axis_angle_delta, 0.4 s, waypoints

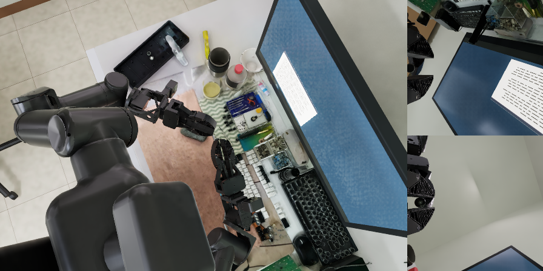R 258 162 297, 14 94 30, 93 -3 -36, 14. L 256 223 271, 72 -69 -4, 35 31 88, 25. Camera 144 23 1199, 8 20 -98, 92 -40 0

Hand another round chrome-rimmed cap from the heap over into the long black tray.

right position: 0.1 0.6 -0.3; rotation: -0.75 0.49 -0.45 0.4; gripper: 0.0
left position: 0.0 -0.7 0.3; rotation: -0.80 -0.54 0.24 0.1; gripper: 2.6
